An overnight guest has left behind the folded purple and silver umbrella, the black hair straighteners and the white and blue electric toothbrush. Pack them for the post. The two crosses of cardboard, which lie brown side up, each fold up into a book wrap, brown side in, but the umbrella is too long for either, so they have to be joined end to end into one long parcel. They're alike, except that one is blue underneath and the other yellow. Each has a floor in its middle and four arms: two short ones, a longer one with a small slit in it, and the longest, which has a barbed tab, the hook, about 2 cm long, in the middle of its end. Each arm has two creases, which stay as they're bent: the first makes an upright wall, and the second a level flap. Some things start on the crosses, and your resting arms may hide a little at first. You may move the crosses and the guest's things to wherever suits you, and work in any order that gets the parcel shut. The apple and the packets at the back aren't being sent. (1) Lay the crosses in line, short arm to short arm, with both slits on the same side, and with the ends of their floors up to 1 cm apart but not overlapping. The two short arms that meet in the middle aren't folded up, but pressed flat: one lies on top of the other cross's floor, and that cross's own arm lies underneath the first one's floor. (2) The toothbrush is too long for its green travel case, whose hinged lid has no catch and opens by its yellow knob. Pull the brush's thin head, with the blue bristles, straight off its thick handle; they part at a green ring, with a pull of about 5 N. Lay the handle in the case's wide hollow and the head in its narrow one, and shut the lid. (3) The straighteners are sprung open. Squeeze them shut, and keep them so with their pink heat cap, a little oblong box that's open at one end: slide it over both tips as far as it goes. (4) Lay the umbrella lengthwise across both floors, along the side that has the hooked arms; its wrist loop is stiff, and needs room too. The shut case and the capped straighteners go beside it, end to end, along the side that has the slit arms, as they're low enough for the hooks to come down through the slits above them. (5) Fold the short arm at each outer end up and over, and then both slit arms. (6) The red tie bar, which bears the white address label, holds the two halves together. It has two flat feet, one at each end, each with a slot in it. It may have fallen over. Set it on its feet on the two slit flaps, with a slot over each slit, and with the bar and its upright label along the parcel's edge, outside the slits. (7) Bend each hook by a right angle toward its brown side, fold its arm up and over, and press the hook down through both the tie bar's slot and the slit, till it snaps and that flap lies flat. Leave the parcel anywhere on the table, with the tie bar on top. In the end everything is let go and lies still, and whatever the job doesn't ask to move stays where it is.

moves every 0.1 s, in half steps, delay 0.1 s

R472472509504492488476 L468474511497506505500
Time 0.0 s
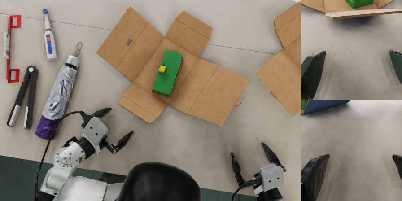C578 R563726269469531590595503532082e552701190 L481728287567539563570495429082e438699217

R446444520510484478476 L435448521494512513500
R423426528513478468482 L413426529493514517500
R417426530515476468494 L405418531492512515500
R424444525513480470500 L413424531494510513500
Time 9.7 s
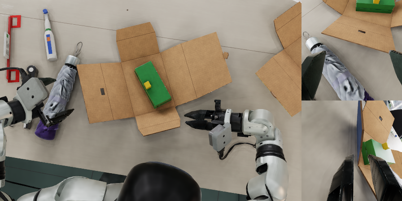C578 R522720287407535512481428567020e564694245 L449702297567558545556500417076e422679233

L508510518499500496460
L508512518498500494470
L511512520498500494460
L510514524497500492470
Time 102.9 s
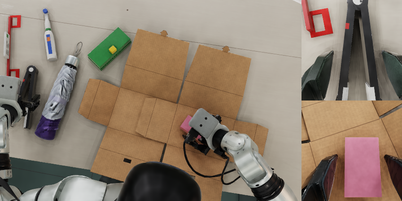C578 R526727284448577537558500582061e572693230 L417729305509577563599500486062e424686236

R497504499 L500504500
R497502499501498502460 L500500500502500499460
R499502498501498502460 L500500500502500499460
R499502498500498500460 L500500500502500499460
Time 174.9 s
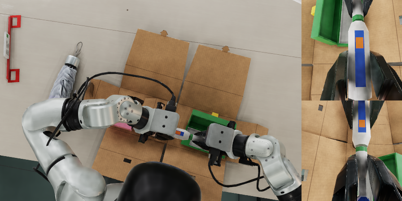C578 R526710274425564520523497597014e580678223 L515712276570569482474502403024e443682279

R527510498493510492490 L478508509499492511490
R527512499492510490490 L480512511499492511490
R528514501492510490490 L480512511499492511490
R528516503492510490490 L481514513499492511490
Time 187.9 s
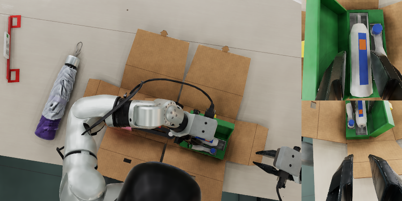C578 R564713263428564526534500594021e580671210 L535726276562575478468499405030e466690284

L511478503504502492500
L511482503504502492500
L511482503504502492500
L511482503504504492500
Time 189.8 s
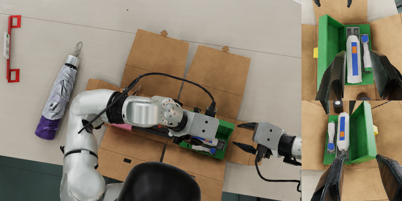C578 R552714278426561526531497595042e579679221 L534713274564574479468500405030e466686286

R456518552497496499506 L467496509501484497500
R476514529 L450500514501476497506e446506488
R492512509 L433502520503468497506e428506480
R498504501 L441504511499472498500
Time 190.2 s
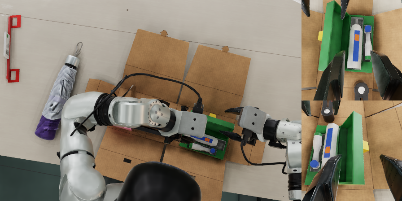C578 R545716285425561524529498596050e578683228 L526713277567573488481502402034e460688284

L444500508501474496505
L435500515501468497505e423490464
L440502516502472499500e424478468
L444498510501472496500
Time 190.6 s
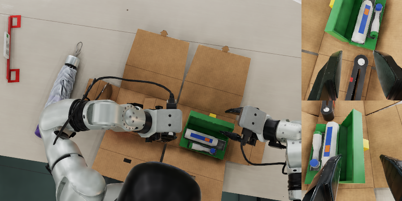C578 R546717285425562524529499596050e578683228 L515714280568573502500503400040e447688279

L441500511499470492500
L445502512501472496500
L449494517506472494508
L441494519506468494508
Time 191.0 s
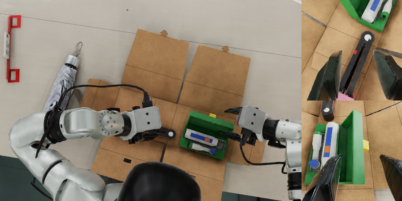C578 R545717285425562524529498596050e578683228 L504715282568572513518502402042e434684270

L443498519505472496500
L448488528508474493500
L440490530508470493500
L441496526508472497500
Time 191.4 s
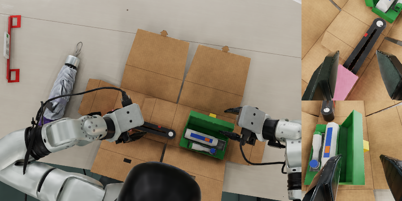C578 R545717285425562524529498596050e578683228 L494716284566571525535500406048e426681258

L443486531514472498507
L434492528510468499507e487500429
L437500521504472501505e490494438
L436498523506472500505
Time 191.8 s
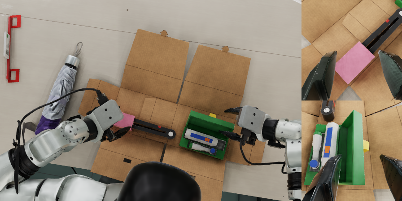C578 R545717285425562524529498596050e578683228 L483716287561569539553501415054e423682244

L428500526506468500500
L436506517503470501500
L432504518503470501500
L428506518500468500500
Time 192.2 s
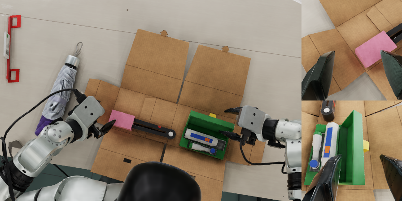C578 R545717285425562524529498596050e578683228 L472715291554567551567503426059e423682234

L433510514498472501500e502486461
L433508514501472502508e502484468
L425510514501468502508
L435508513500470500505
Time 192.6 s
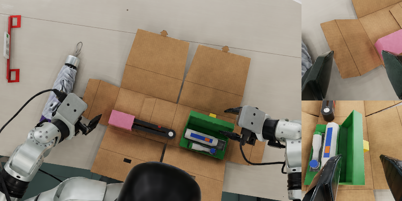C578 R545717285425562524529498596050e578683228 L461715294545565561579502439064e423682228

L434508511498472501500
L435510509498472501500
L433510507498470501500
L454510502496480501500
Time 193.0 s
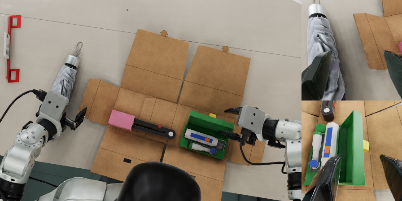C578 R545717285425562524529498596050e578683228 L451716297535564569589501454066e425683225

L460510501497484503508
L464510499497486503508
L462510500496484501500
L466508501496486501500
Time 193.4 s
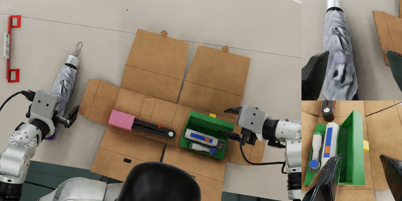C578 R545717285425562524529498596050e578683228 L445716298529563572593501463074e425683224

L470508499496488501500
L474508498496490501500
L476508497497490503500
L476508497497490503500
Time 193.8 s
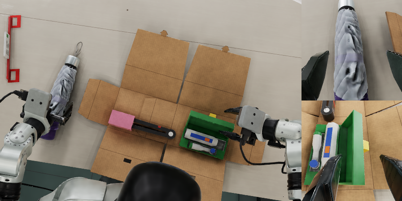C578 R545717285425562524529498596050e578683228 L441716299524563574595501468074e425684224

L480508496494492502500
L484508495494494502500
L489508493494498502500
L493506492
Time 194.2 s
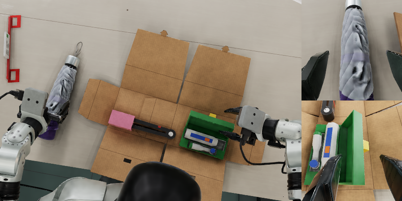C578 R545717285425562524529498596050e578683228 L439716300522563575596500472074e425684224

L493506492
L494506494
L494506494
L496504495
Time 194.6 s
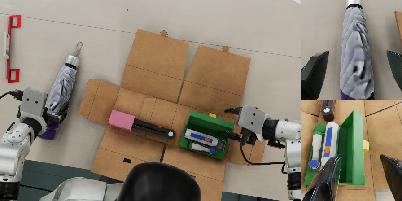C578 R545717285425562524529498596050e578683228 L439717299521564574596500472074e425684224

L497504497
hold
hold
hold
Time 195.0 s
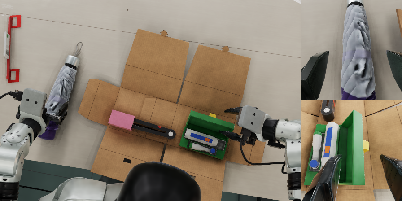C578 R545717285425562524529498596050e578683228 L438717299521564574596500472074e425683224

hold
R499520490
R495538478500502500500
R492534477
R492516482
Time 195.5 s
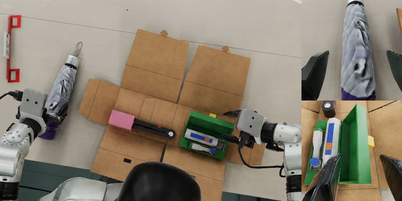C578 R545720283425562524530498595050e578684226 L438717299521564574596500472074e425683224

R492492475
R491480461
R484472451497500503500
R478474446494498506500
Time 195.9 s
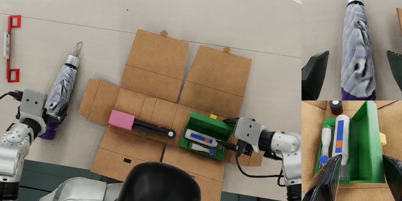C578 R544720278427563525530497595050e579682222 L438717299521565573596500472074e425683224

R475482445480498511500
R478486446466500513500
R478500446463500514500
R481514443462500513500
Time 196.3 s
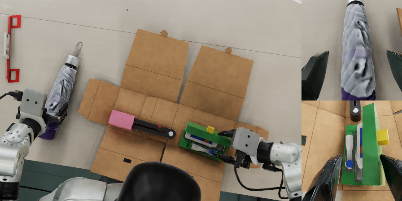C578 R541717270424562518530509595050e580678217 L438717299521565573596500472074e425683224

R484528453475500508500
R490534463487500504500
R495526478
R498514488
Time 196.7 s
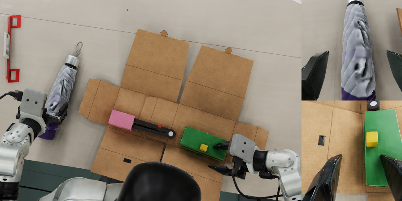C578 R538720263421560510529522593050e580678215 L438717299521565573596500472074e425683224

R500508494
R502508493
R516480491
R530452488
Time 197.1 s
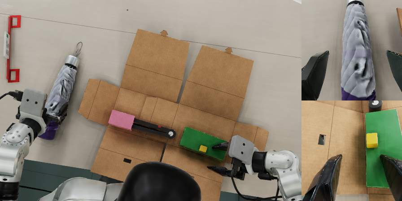C578 R538720263421560510528522593050e580677214 L438717299521564574596500472074e425683224

R525454492
R506472498e499492492
R496492499
hold
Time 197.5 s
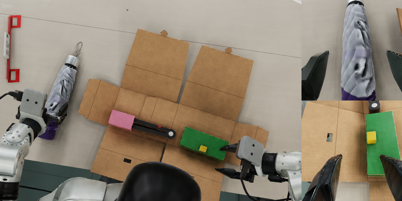C578 R541715262421560509529523593050e580673213 L438717299521564574596500472074e425683224

hold
hold
hold
L504514507
L507528515
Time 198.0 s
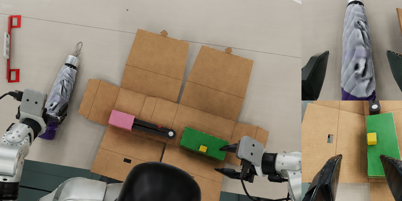C578 R541715261421560509528523593050e580674213 L438718299521565573596500472074e425684224

L506534519
L503532516
L502524512
L503518509
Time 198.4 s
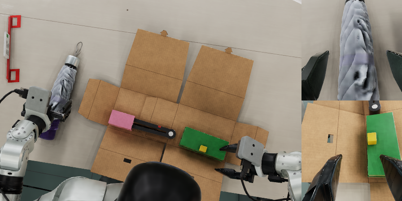C578 R541715261421560509529523593050e580674213 L439722302521565573596500472074e425686226

L503514509
L503514509
L503514509
L503514509
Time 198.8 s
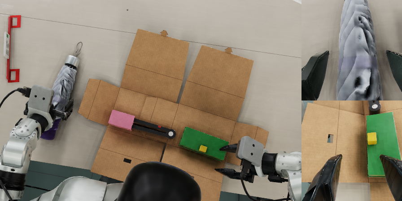C578 R541715261421560509529523593050e580674213 L440725303521565573596500472074e426688228

L503512508
L501508504
L501504502
L500502500502498499460
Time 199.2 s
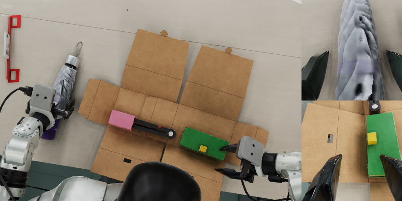C578 R541715261421560509529523593050e580674213 L440727304521565573596500472074e426689229

L500502500502498499460
L501500502502500499460
L502502499500500500460
L502502499500500500460
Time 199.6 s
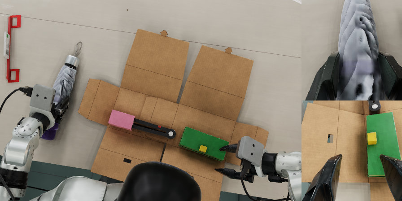C578 R541715261421560509529523593050e580674213 L440727304521564574596500472042e426689228

L500500500500500500460
L500500500500500500460
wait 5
R513494502503508501471 L504472501
R525488504507516502471 L506442500499502498490
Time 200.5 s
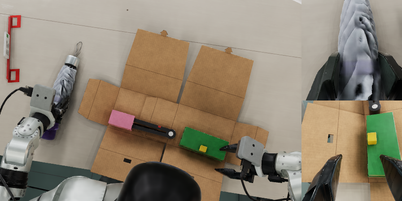C578 R542715261421560509529523593044e580673212 L440727304521564574596501472041e426689229

R532480508512522504462 L521418506503508495490
R532476515514522504477 L535406518508512491490
R530476515514520504491 L542410520509514489490
R535478516516522503500 L550420517506516487490
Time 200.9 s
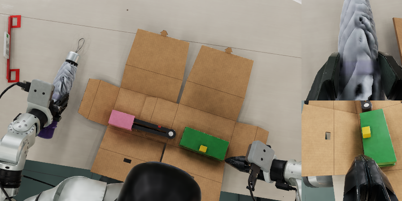C578 R546713261421559520538521590000e579669209 L443717304525565572595498469041e424685231

R541480516518526504500 L556424517508520487490
R544480519520528504500 L563426517508524485490
R549480522522532503500 L573444518507528483490
R555484520522534503500 L582462517508530480490
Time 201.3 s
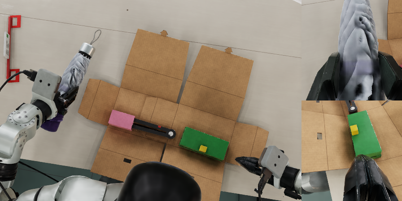C578 R553711262424555535550515585000e578666205 L452706306537562569590493457041e422681237

R548486518520528502500 L572478514507526483490
R551492521520530502500 L573484512507528483490
R554500518520532504500 L580486512507532483490
R548504511516528503500 L568486509508528485490
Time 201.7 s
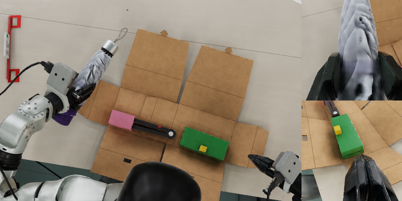C578 R560710264430549553564508577000e577665203 L465703308553557562581487443041e422680243

R552522510515530501500 L568490507506530487490
R559540512518534503500 L573490505508534487490
R549544507513528502500e489566485 L563486505509528489490
R546554499508526499500 L557490500508526491490
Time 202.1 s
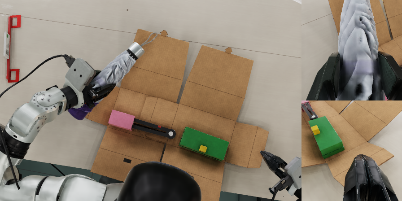C578 R569714266440539570577503564000e576674200 L477703308568552551567483428041e423680249

R546562499508526499500 L556490498506526492490
R549562503511526501500 L561484499510530491490e513504538
R530546496504516499500 L563488494508534491490e515508539
R516524491497506497500 L568492488508538493490
